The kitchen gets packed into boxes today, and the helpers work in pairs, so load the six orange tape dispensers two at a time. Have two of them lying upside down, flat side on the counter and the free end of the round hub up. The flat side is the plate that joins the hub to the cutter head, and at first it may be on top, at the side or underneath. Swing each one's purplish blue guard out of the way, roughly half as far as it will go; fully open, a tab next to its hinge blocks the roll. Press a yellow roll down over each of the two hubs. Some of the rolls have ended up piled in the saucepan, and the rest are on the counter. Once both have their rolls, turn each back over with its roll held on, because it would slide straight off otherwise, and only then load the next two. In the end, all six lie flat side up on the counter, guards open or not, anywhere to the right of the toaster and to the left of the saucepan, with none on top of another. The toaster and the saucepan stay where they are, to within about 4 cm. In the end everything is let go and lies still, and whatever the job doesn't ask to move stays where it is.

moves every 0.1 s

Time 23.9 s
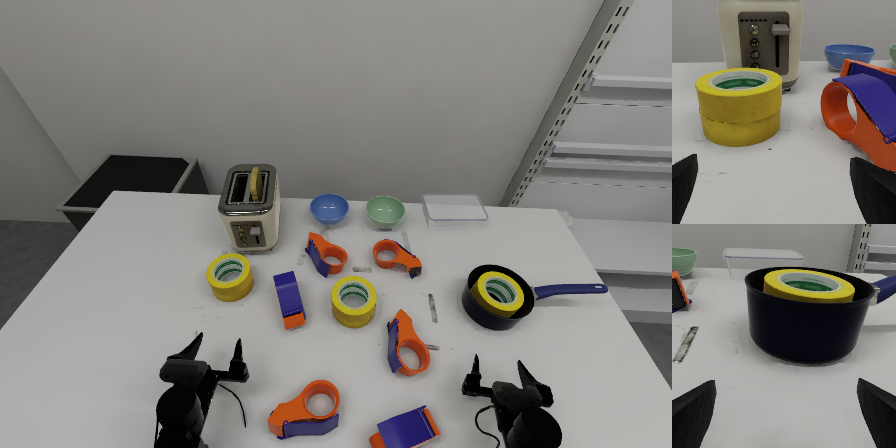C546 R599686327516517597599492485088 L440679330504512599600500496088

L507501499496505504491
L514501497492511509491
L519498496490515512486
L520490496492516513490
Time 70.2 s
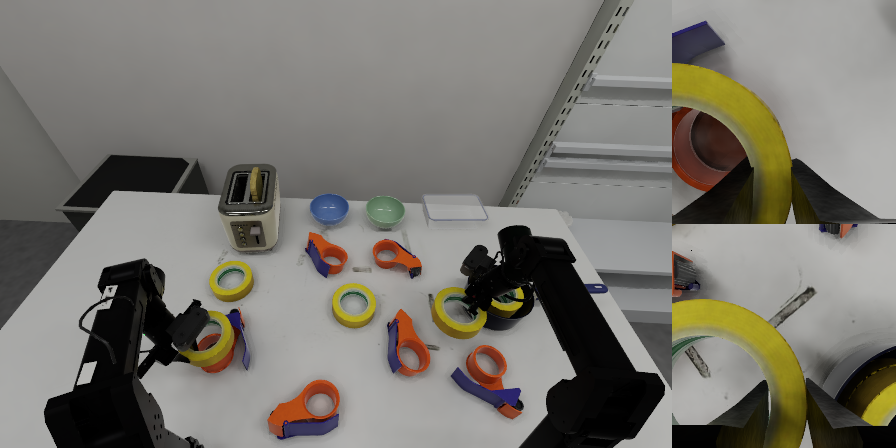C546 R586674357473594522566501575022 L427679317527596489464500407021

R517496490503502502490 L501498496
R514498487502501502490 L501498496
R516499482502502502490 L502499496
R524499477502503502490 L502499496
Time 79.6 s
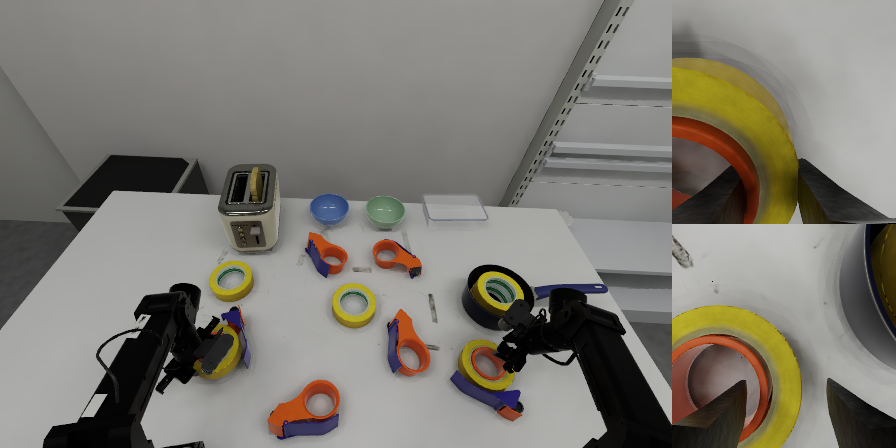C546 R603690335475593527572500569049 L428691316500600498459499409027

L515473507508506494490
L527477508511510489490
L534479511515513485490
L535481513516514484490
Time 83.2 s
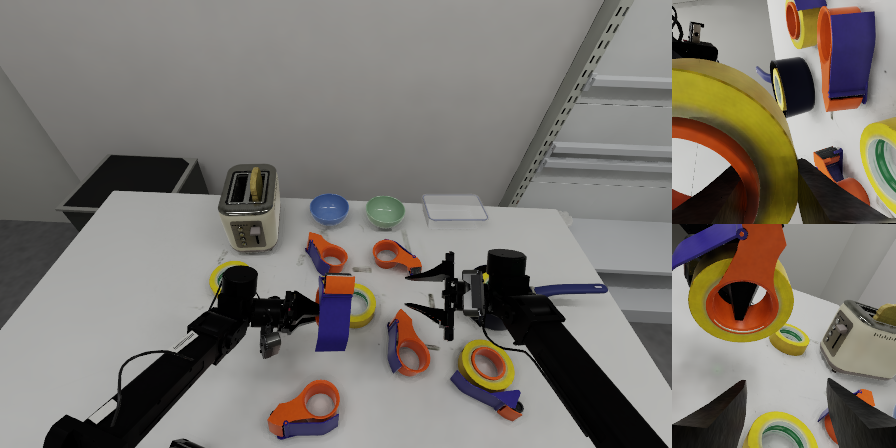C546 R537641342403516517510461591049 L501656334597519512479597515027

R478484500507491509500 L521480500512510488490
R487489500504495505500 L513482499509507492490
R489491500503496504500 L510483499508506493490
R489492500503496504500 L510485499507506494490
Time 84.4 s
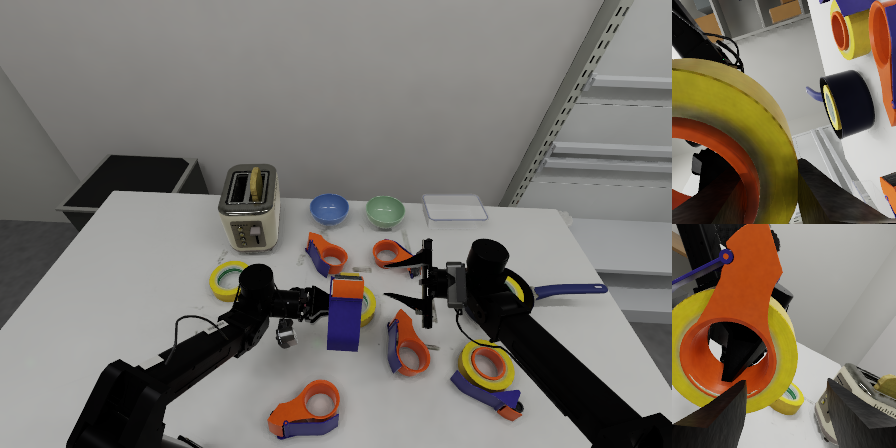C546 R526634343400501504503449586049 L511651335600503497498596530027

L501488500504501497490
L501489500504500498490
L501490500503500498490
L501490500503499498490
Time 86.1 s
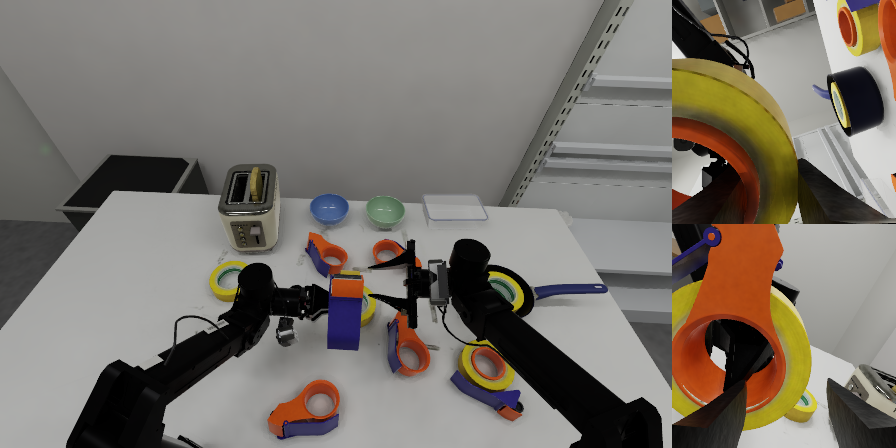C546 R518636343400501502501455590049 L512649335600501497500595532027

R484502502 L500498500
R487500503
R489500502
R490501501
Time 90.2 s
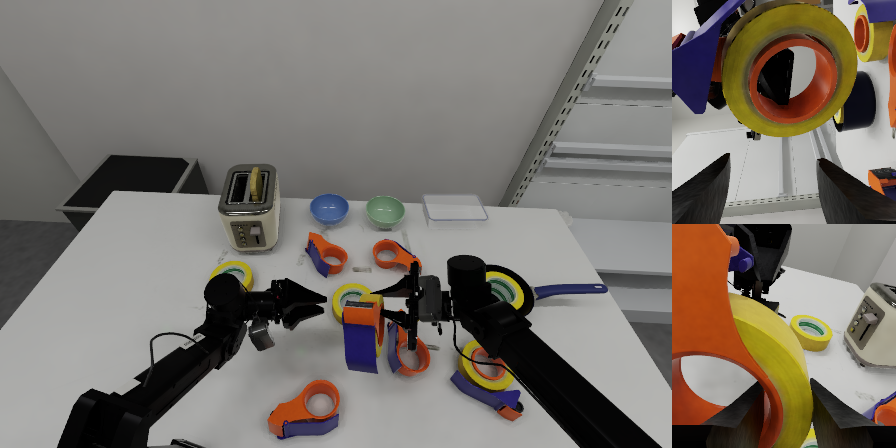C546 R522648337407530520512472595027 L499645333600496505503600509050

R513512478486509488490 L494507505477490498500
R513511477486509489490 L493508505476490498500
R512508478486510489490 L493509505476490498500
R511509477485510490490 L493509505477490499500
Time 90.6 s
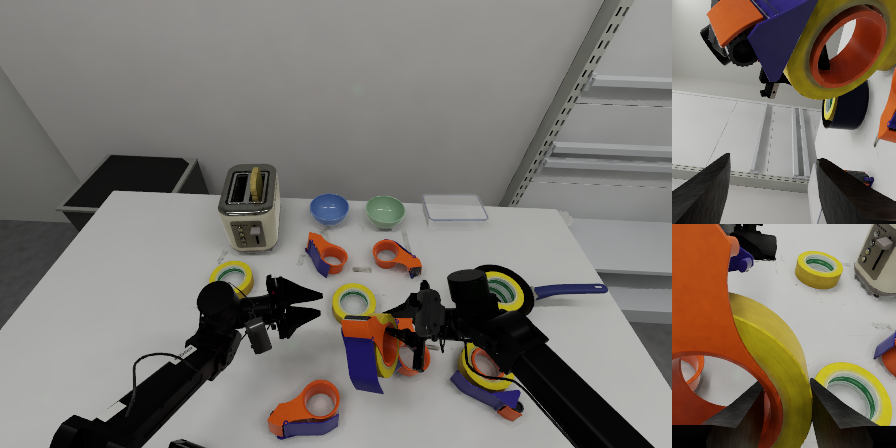C546 R528656330419552526520484597027 L497644333599496515507599484050

R511509478486511490490 L494509505477490499500
R511506479487511491490 L493510505477490499500
R511505479486512491490 L493511504476490499500
R511505480486512491490 L494511504479491499500
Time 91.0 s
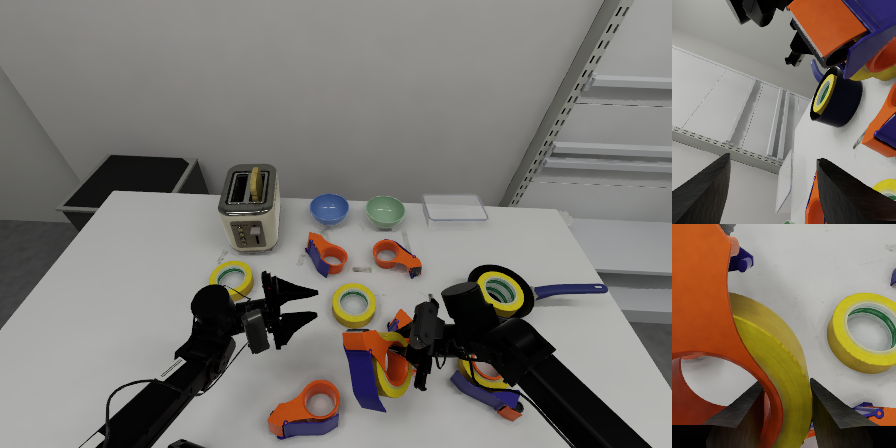C546 R534664323435571527532494594027 L495643332597498525512592462050

R510506479487512491490 L495512504481492499500
R510507479487513491490 L496513505486493500500
R510507480487513491490 L497512505490495501500
R510507481487513491490 L497512504491496501500
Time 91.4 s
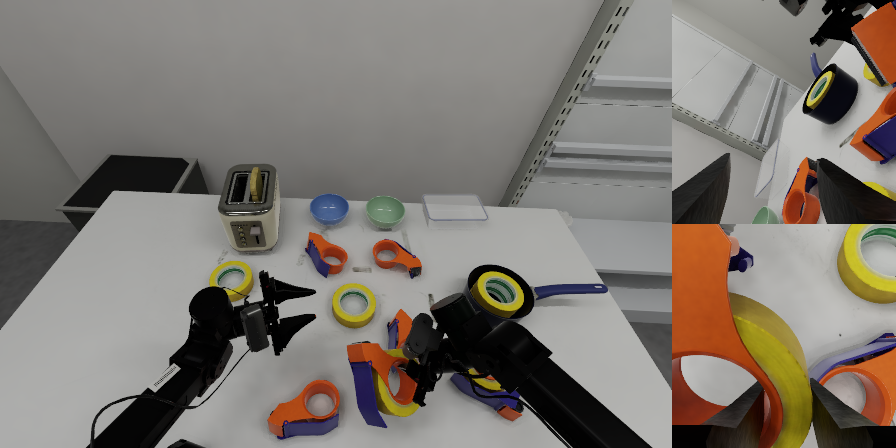C546 R540670316454586523545500589027 L495643332596500529515585450050

R510507481487514491490 L497510504492496501500
R510508480487514491490 L497509504493495501500
R510508480488515491490 L497509504493495501500
R510509480488515491490 L497508504493496501500
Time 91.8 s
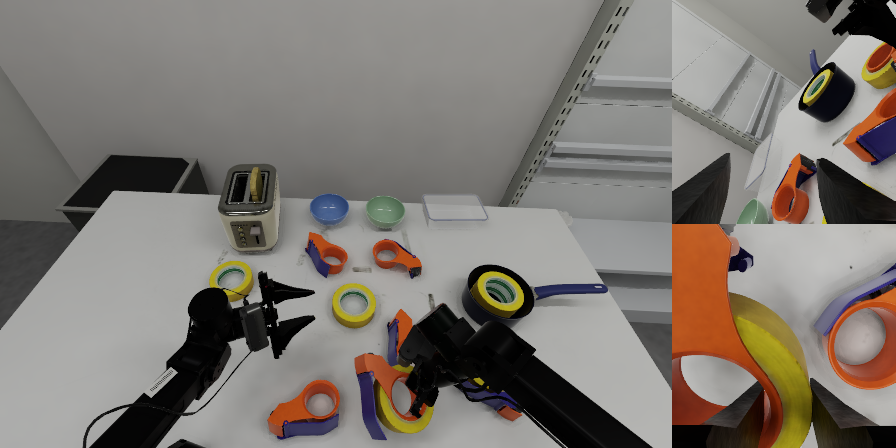C546 R546677309474596515558503582027 L494644332595502532517581444050

R510510480488515490490 L497508504493496501500
R509517481488514491490 L497508504493496501500
R508522483489513492490 L497507504494495501500
R505515488493510496490 L498507504496496501500
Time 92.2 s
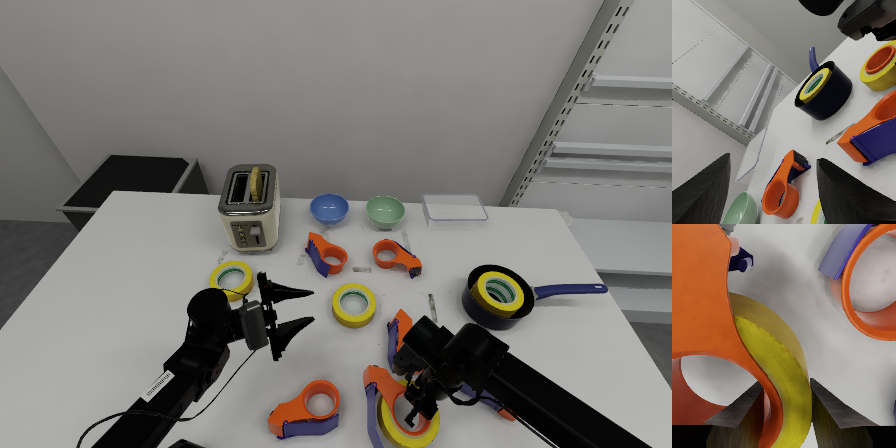C546 R550684304490599505567503574027 L494644332594503534519577440050

R500513493497506500490 L498507505496497501500
R497514496499504503490 L497507505496497501500
R496515497499503503490 L497507504496497501500
R495508499500503504490 L497507504497497501500
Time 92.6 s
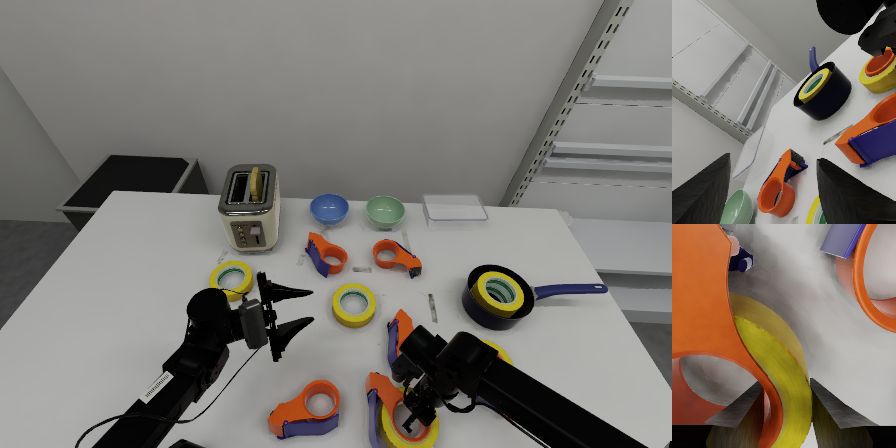C546 R552691302493600503570502571027 L494644332594504534520575437050

R494505499500503504490 L497507504496496501500
R495505499500503504490 L497508505496496502500
R495505498499503503490 L498508505496496502500
R495501498499503503490 L498508504497497502500
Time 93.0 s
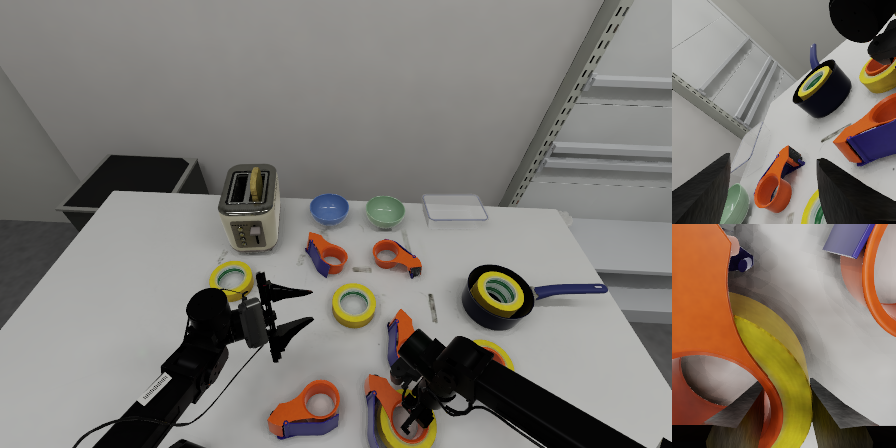C546 R552695302493600503570502571027 L493644332593505536521573435050

R495501498499503504490 L498507504497497501500
R496502498500503504490 L498507504496497501500
R497504498500503503490 L497507504496497501500
R499503499500503501490 L497507504497497501500
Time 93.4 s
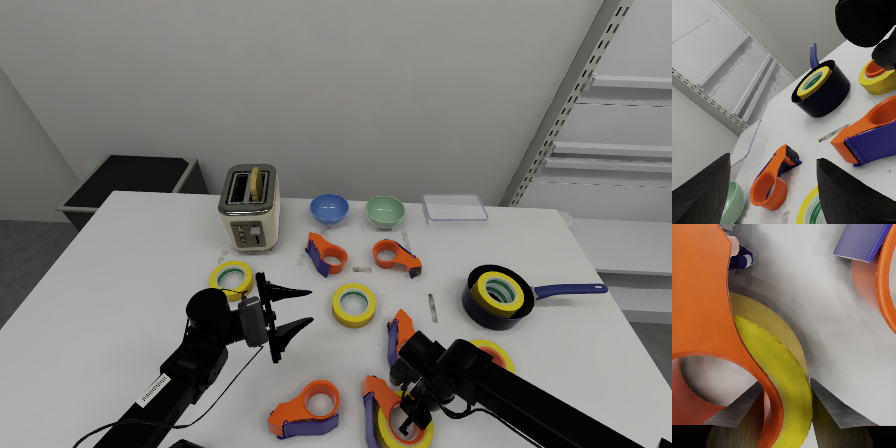C546 R550697302489599503570505571027 L493644332593505536522571433050

R500501500500503500518 L497506504496496501500
R500500500500503500518 L497506504495496502500
R500499499500503500514 L498507504496497502500
R499498498499503501500 L498508504497497502500
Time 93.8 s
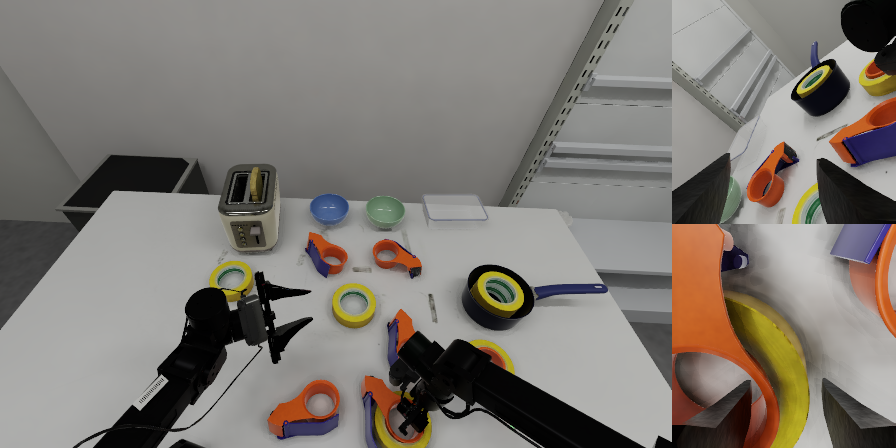C546 R551698302491599503570504571043 L493643332592506538524568431050

R499498498499503501500 L498508504498498502500
R499498498499503501500 L498508504
R499497498499503501500 L498507504
R499497498499503501500 L498507504
R499497498500503501500 L498507504
R499497498500503501500 L498507504
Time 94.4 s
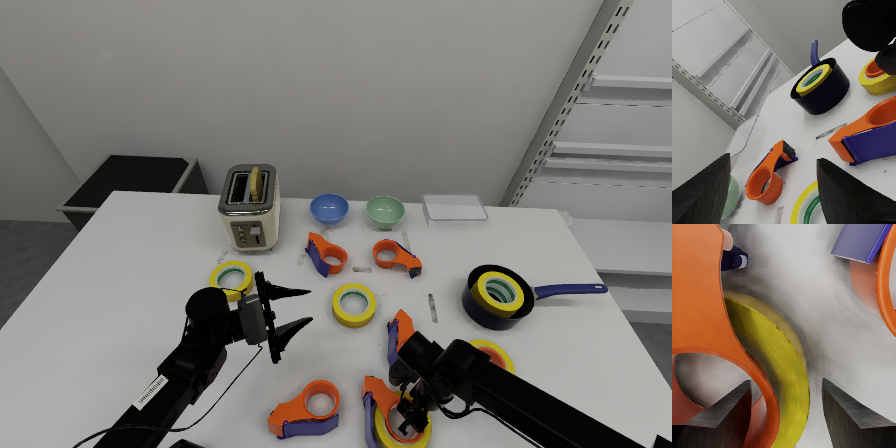C546 R551698302491600503570504571043 L493644332592507538524567430050

R499497498499503501500 L498507504
R499497498499503501500 L498506503
R499497498499503501500 L499504502
R500497498499503501500 L499503501
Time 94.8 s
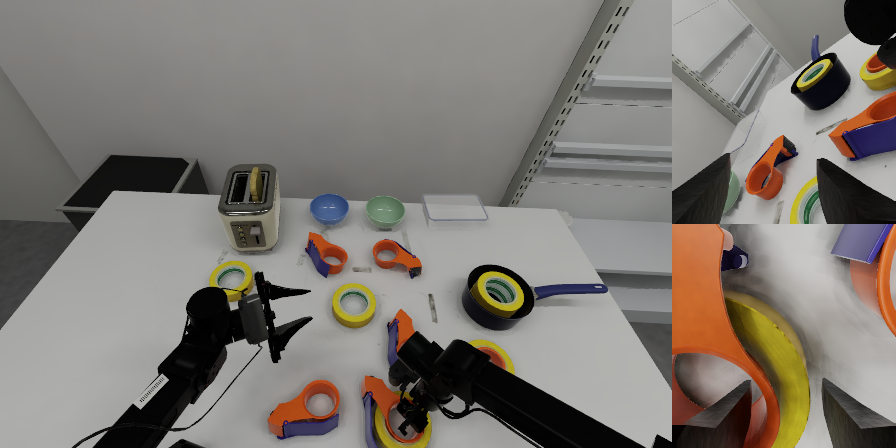C546 R551698302491600503570504571043 L492644333592508539524567430050

R499497498499503502500 L500503501
R499497498499503502500 L500503500
R499497498 L500503500
R500497498 L500503500
R499497498 L500503500
R499498498 L500503500
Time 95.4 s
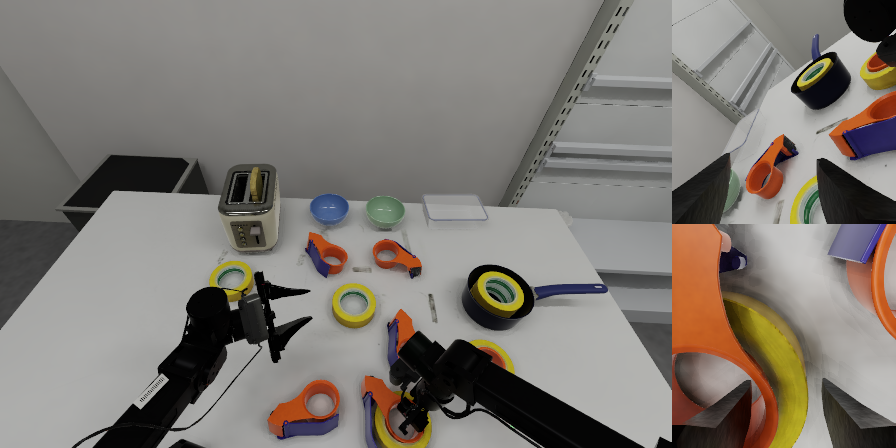C546 R551697302490599504571504570043 L492644333591508540524567430050

R500499498 L500503500
R499499498 L500502500
R499499498 L500502500
R499498498
R499498498
R499498498
R499498498
R501481497
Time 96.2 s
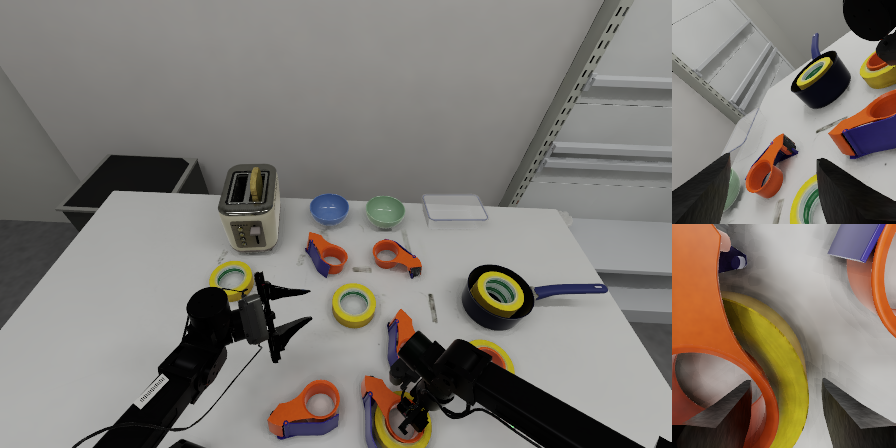C546 R551696302490599503571505570043 L492645333591509540524567430050

R503465497
R516460503500504499500
R530464508498507498500
R536474512498508497507
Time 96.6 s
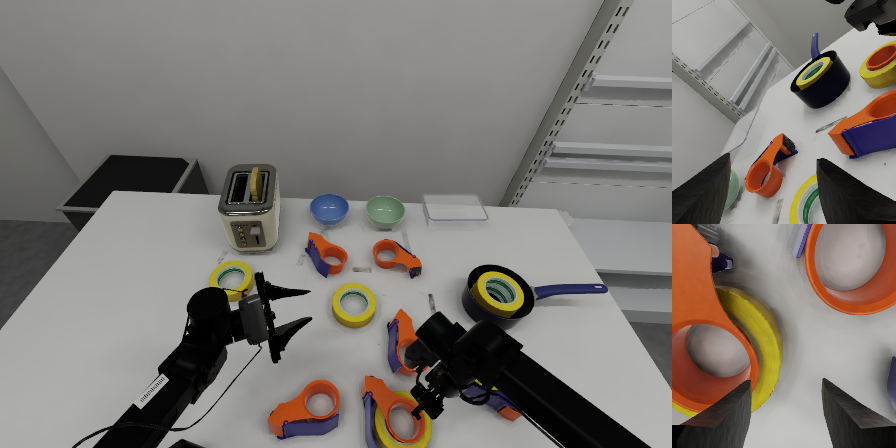C546 R557683305490599504576505564044 L492645333591509540524567430050

R536484512498508497506
R535489513498507497500
R522492508499504498500
R522496509499504498500
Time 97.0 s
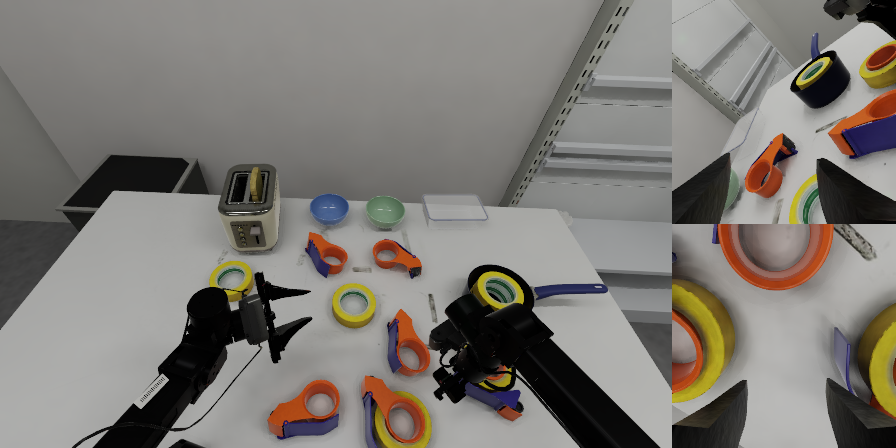C546 R568679310493600503582504557048 L492645333591509540524567430050

R528498512498507499500
R534498516499509498500
R521498509500504498500
R522499509499504498500
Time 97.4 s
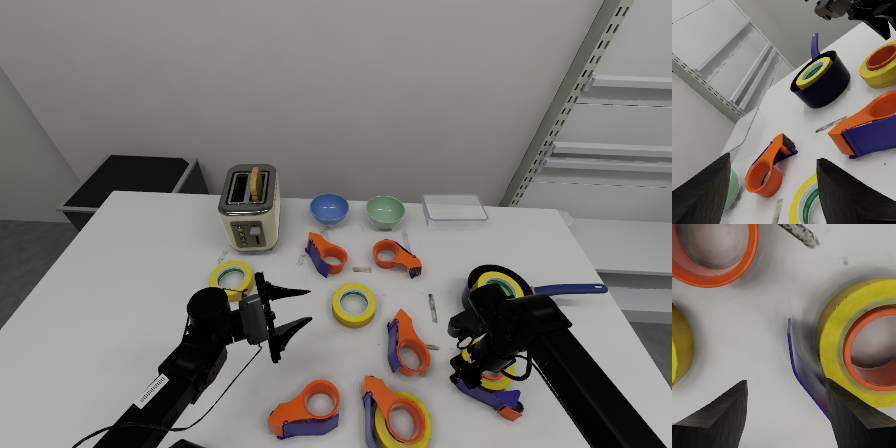C546 R578678314495600502587503549048 L492645333591509540524567430050

R528499513499507499500
R535499517499509498500
R521499510500504499500
R521503509499504499500
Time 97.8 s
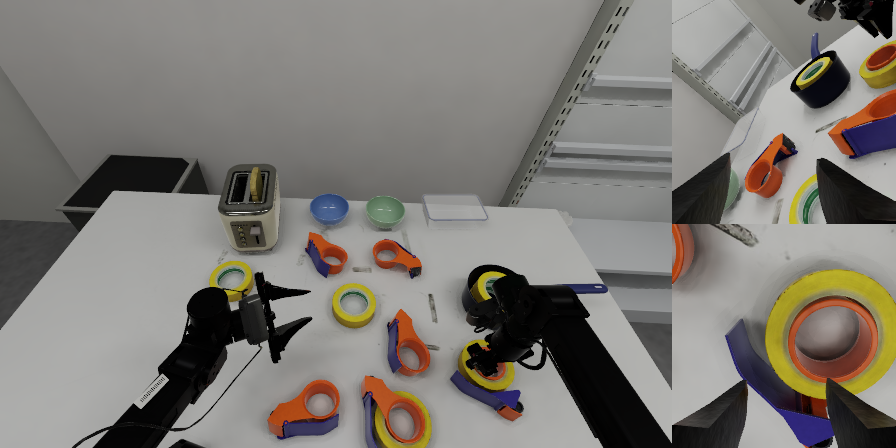C546 R589678319497600501592502540048 L492645333591509540524567430050

R526505513499506499500
R531507516499508498500
R521504511500505499500
R516505508500504499500
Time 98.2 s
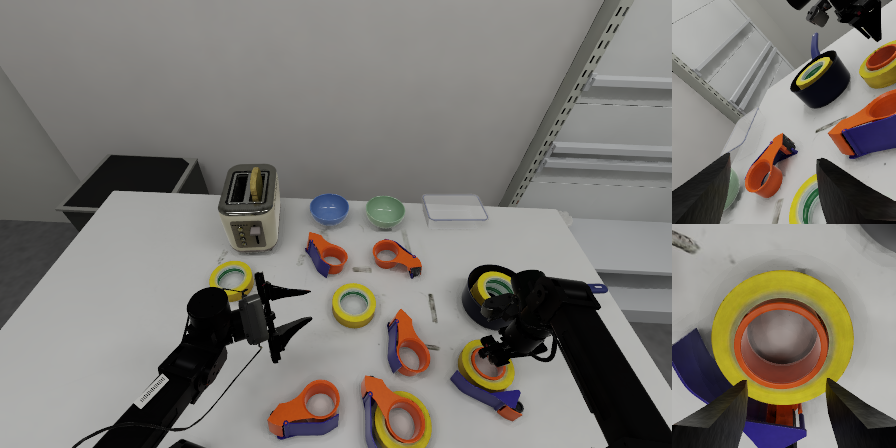C546 R598681323498600499595502532048 L492645333591509540524567430050

R515506508500503499500
R515507509500504499500
R512506507500503499500
R510504505
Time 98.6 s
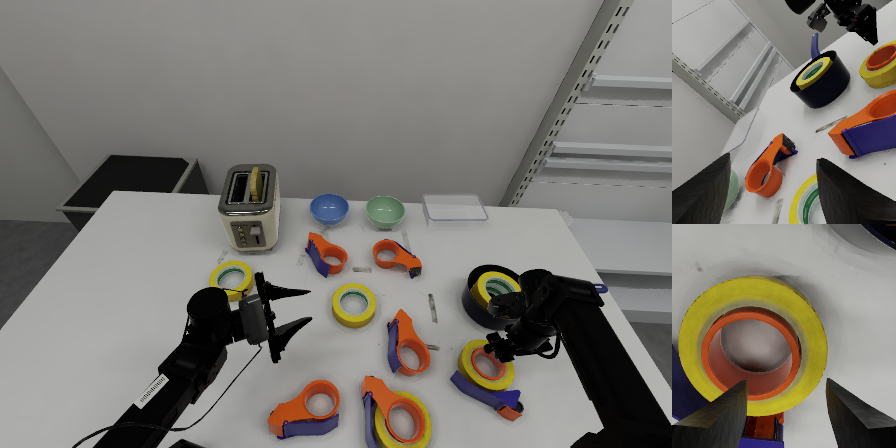C546 R603684326499600499596501528048 L492645333591509540524567430050

R508503505501502499500
R507503504
R507503504500502500500
R507503503
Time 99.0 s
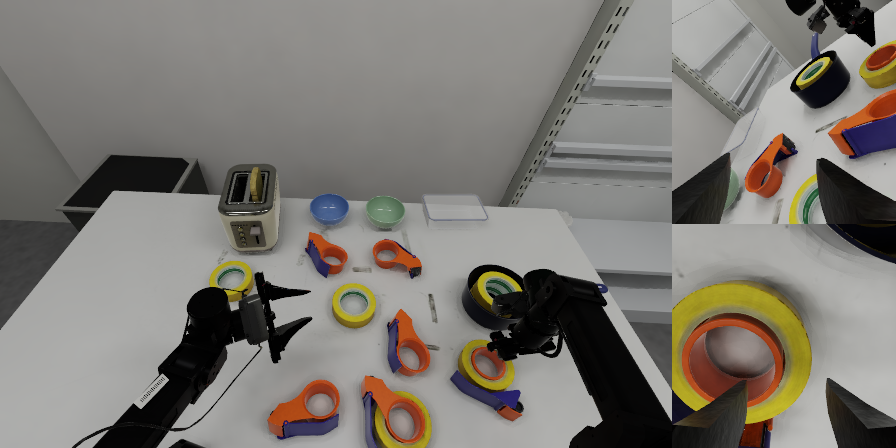C546 R606685327500600499597501526048 L492645333591509540524567430050

R506503503499502500500
R504501503
R502500502
hold
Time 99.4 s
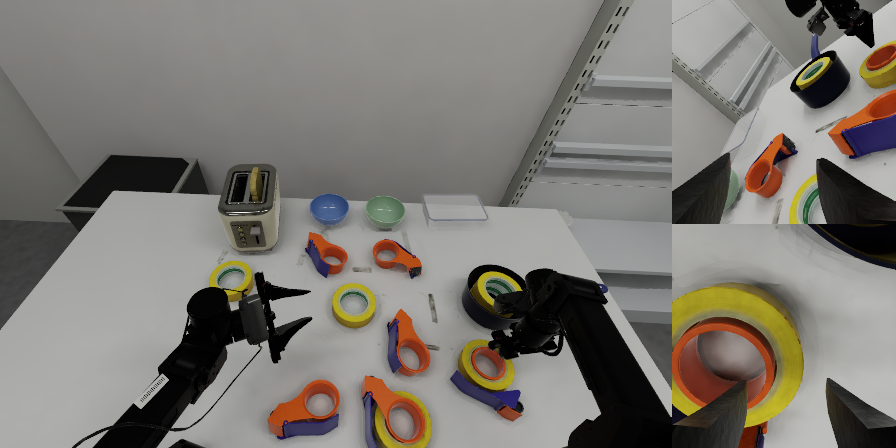C546 R607686328500600499597501524048 L492645333591509540524567430050

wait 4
R499511499501499500500
R499521499
R499526500
R500524502
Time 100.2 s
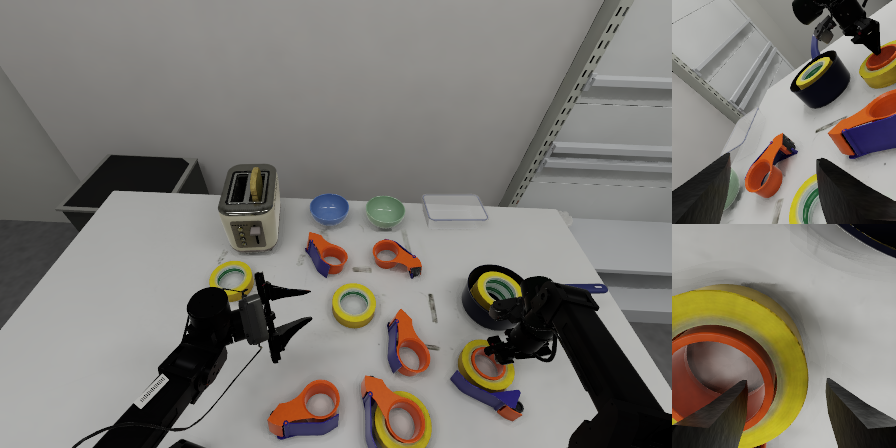C546 R607693327500600499597500525048 L492645333591509540524567430050

R500518502
R500513501
R500507501500499500460
R499503500500499500460
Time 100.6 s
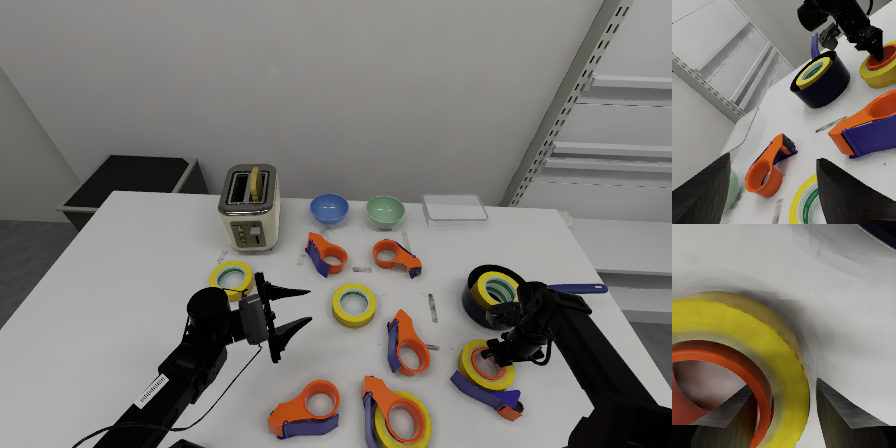C546 R607697328500600499597500525035 L492645333591509540524567430050

R499501500500499500465
R500501500500499500474
R499501500500499500474
R499501500500499500474
R497486500
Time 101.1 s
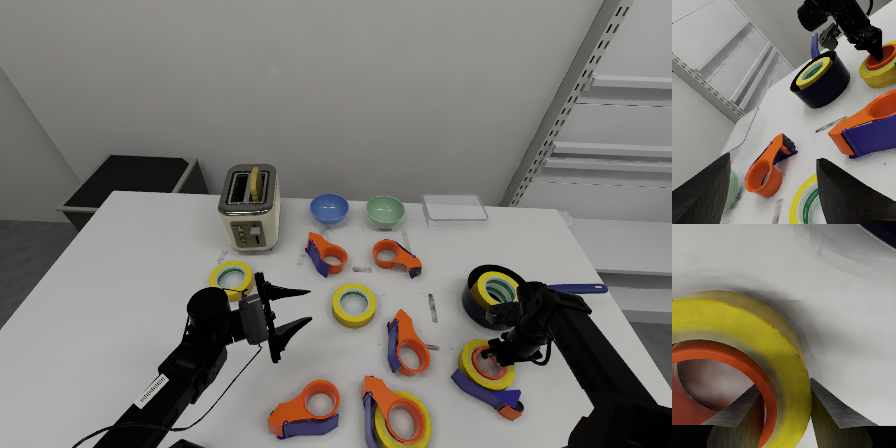C546 R607696328500600499597500525027 L492645333591509540524567430050

R495471500500499502490
R494470499500499503490
R479477497500499510490
R466481498501498516490
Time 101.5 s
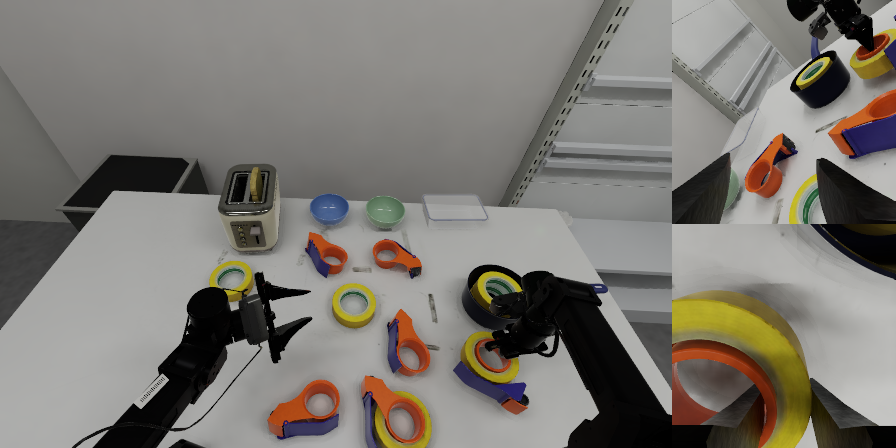C546 R606688329499600500597501526027 L492645333591509540524567430050

R466485500502499517490
R465486501502499518490
R461486502502499519490
R466488502502499517490
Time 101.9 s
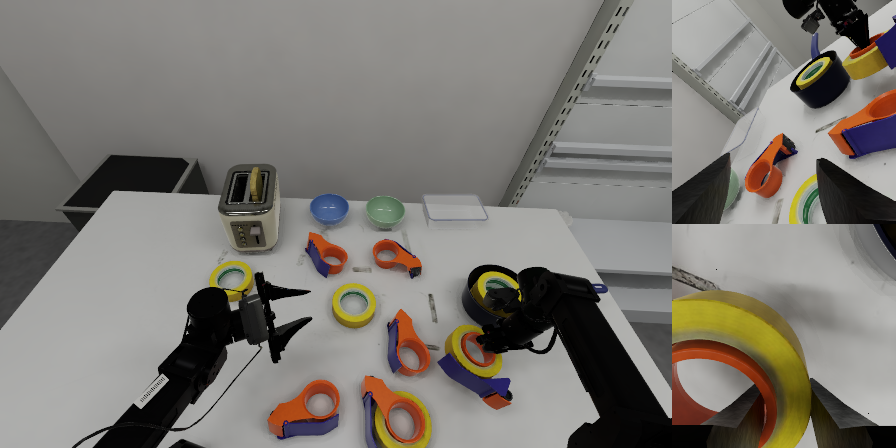C546 R593683330477597502594521528027 L492645333591509540524567430050

R464487501501499518490
R461486501502498519490
R464487501502498518490
R463486502502499519490
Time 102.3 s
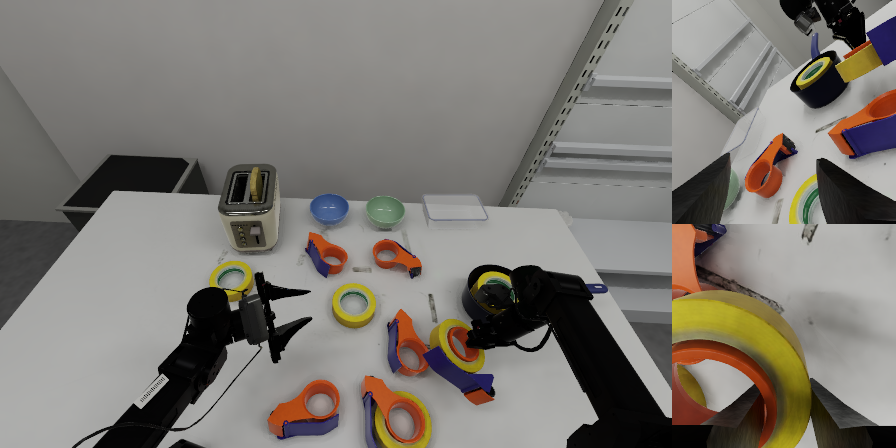C546 R583681331463593503589535530027 L492645333591509540524567430050

R460484502502499521490
R464485502502499519490
R463485501502499520490
R459484501502499522490
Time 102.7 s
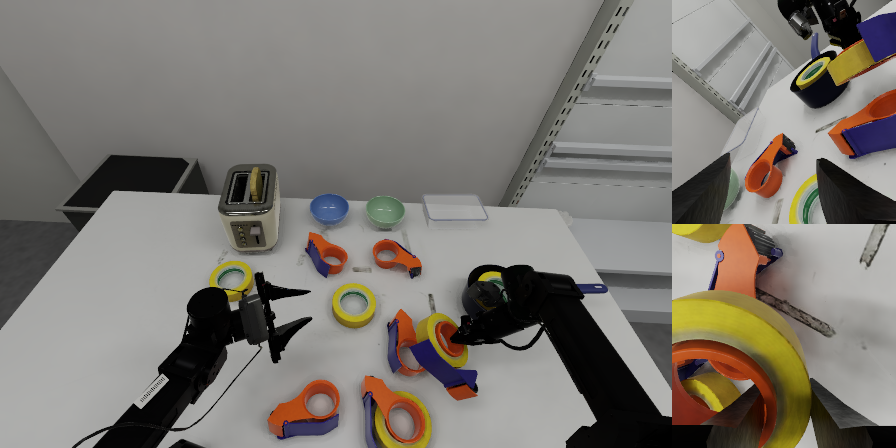C546 R571678332446584504580550532027 L492645333591509540524567430050

R464484501502499520490
R463481502502499521490
R459480502502499522490
R464482501502499520490
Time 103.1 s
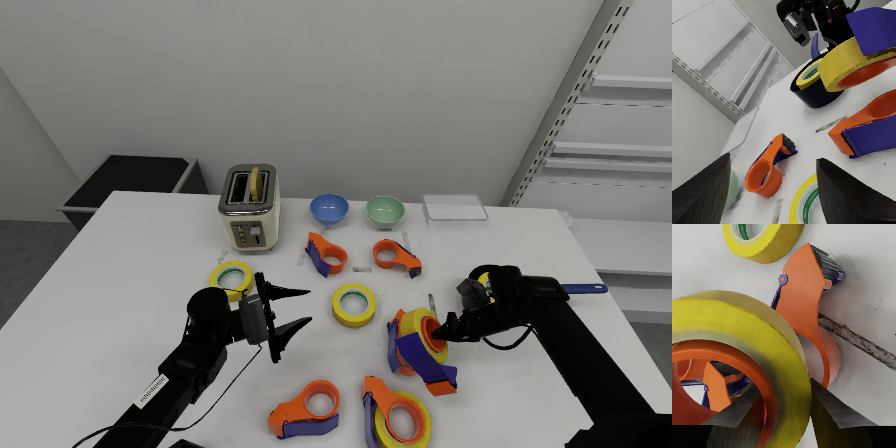C546 R559675332431572505570564533027 L492645333591509540524567430050

R464480502502499521490
R460479502503498523490
R465479501502498521490
R465477501502498522490 L504498504501505499500
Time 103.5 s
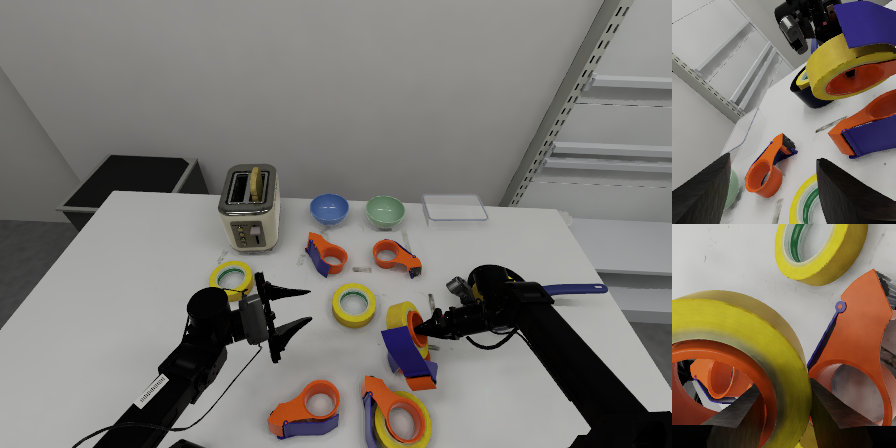C546 R549672334420559506557574534027 L492645333592509539524567430050

R461476501503498524490 L507495508501511498500
R466477500503497521490 L506492506502511498500
R466475501503497522490 L507489504504512497500
R462475500503497524490 L509489506504514497500
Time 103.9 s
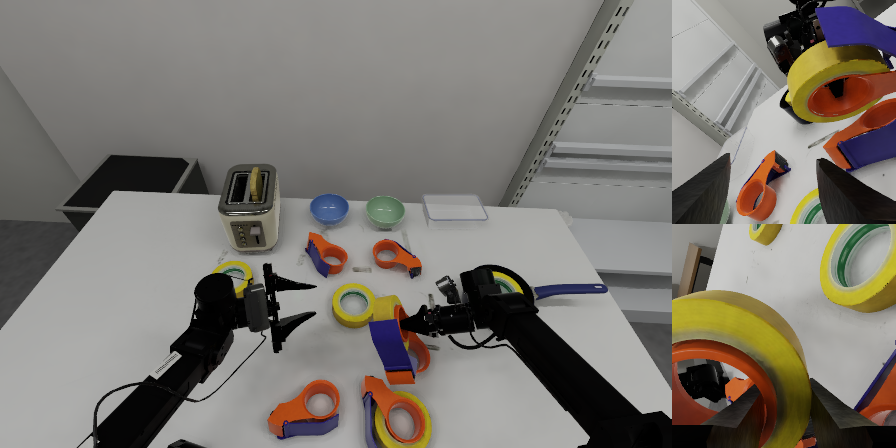C546 R537669335410543508543583536027 L495645336596506526515567428050

R468476499503496521490 L507491505503511498500
R470473499503495521490 L506490505502511498500
R471475498503495520490 L506491505502511498500
R471477497504494519490 L506492506502511498500
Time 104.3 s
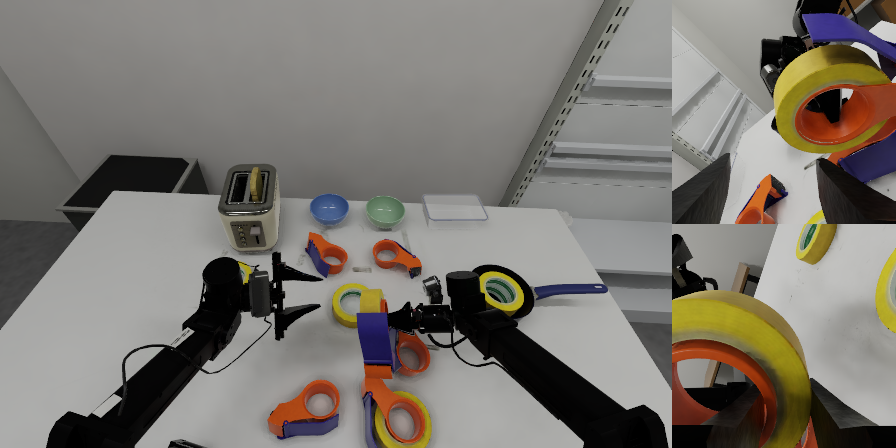C546 R526665336403524508525589537027 L498643339599504513507568427050

R482480497504495513490 L503494502502507499500
R485482497504496511490 L503494502501506499500
R485485496503496510490 L503495503501506499500
R485486496504496510490 L503496503501506499500
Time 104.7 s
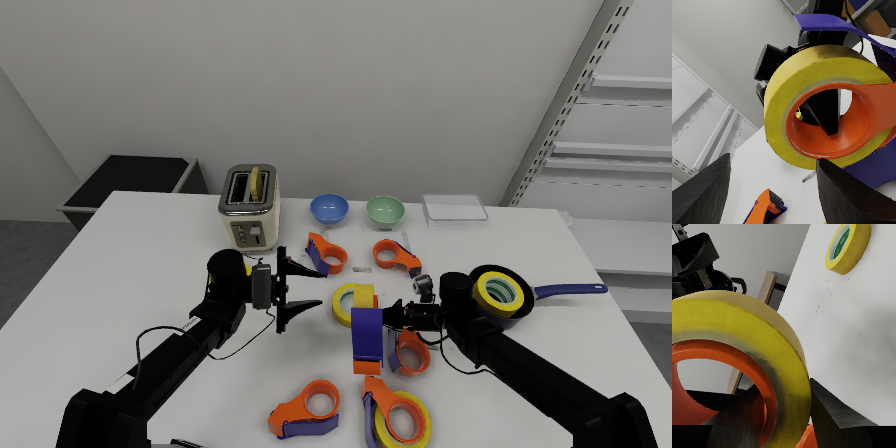C546 R520662336401513507515591538027 L499642340600502505502569428050

R488486497504496509490 L502496502501505499500
R491487497504497508490 L502495502501504499500
R492488496504497507490 L502496502500504499500
R491488496504497506490 L502496502500504499500
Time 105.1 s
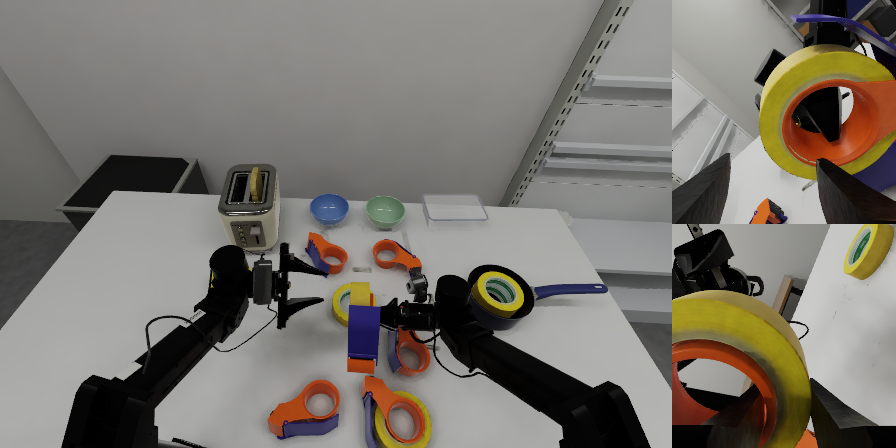C546 R516660336400506505508592538027 L500641341600501500500569428050

R491489497505498506490 L502497502500504500500
R493490498505498505490 L502496501501503500500
R496491499504499504490 L501498501
R498492499504499503490
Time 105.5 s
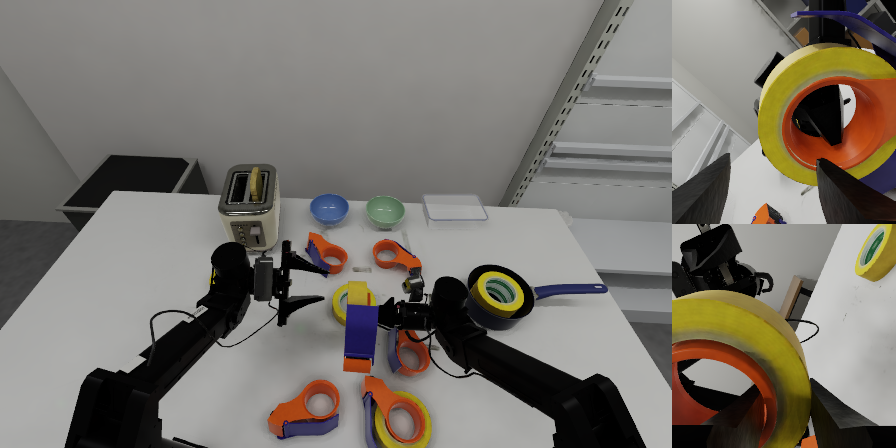C546 R514659336400503504504592539027 L500640341600501498498569428050

R499492498504499502490
R499494498504499501490 L500498500
R499494498504499501490 L500498500
R499493498504499502490
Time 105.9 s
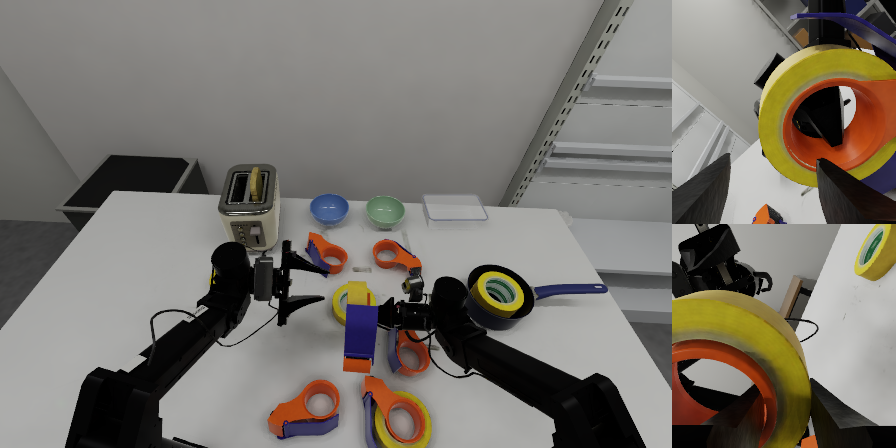C546 R514659336400503504504592538027 L500640341600501498498570428050

R499492498504499502490
R499492498504499502490
R499493498504499502490
R499493498504499502490
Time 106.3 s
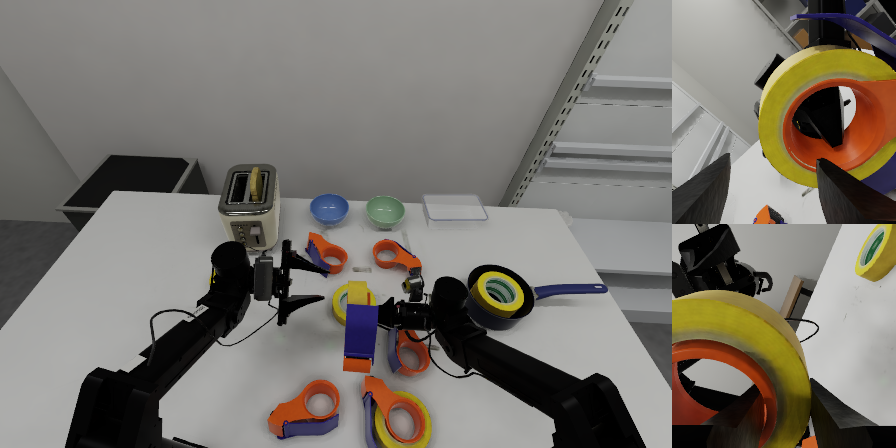C546 R514659336400502504504592538027 L500640341600501497497570428050

R499493498504499502490
R499493498504499502490
R499493498504499502490
R499493497504499502490 L512501500498500500500
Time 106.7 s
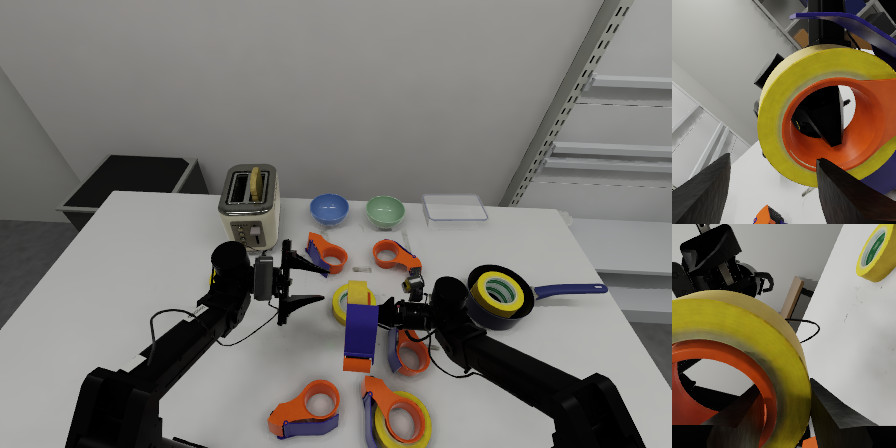C546 R514659337400502504504592539027 L501640341600501497497570428050

R499494498504499501490 L524503501496500500500
R499494498504499501490 L520503501496500500500
R499493498504499501490 L517503502497499501500
R499492498505499502490 L518502502
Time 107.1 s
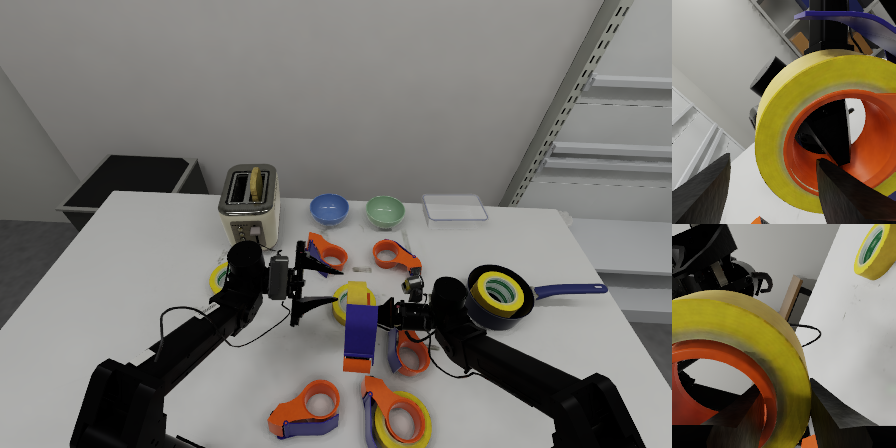C546 R514660336400503504504593538027 L508641341600501495496567426050

R499492498505499502490 L518502501
R499491498505499502490 L514502501
R499492498505499502490 L512501502
R499492498505499502490 L511501501
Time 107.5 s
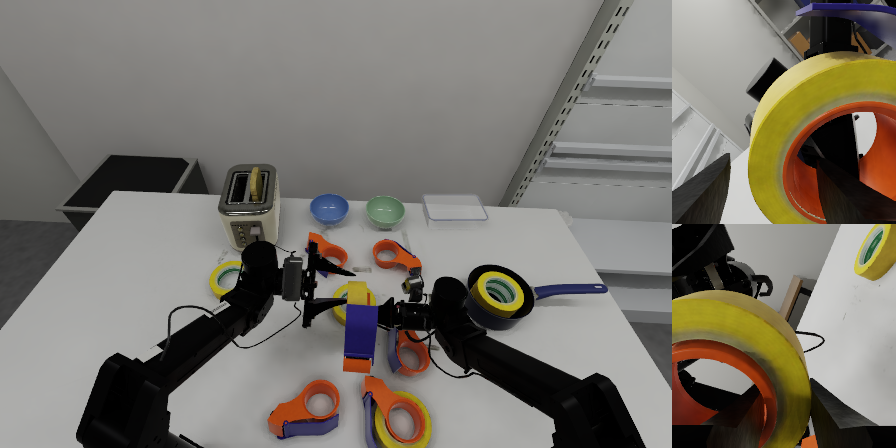C546 R514660336400503504504592538027 L514641341600502495495567426050

R499492498505499502490 L509501501
R499492498505499502490 L508501501
R499492498505499502490 L506501501
R500493498503500502490 L506501501
